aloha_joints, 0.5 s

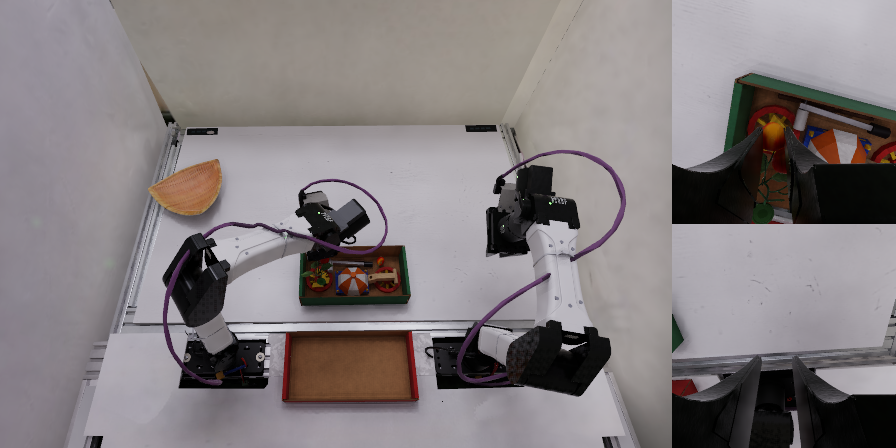R joints -11 67 66 -70 -3 -6, 207 -341 157, 34 -3 -94, -7 -100 0, 29. L joints -54 98 76 -58 -32 -66, 245 77 88, 51 20 -84, 27 -96 -6, 20. Camera -181 18 937, 51 1 -86, 0 -100 -1
[-0.945, 1.702, 1.322, -1.019, -0.552, -1.148, 0.22, -0.201, 1.169, 1.159, -1.222, -0.047, -0.110, 0.33]

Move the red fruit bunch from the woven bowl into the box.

[-0.949, 1.735, 1.247, -0.887, -0.577, -1.193, 0.15, -0.201, 1.169, 1.159, -1.222, -0.047, -0.110, 0.34]
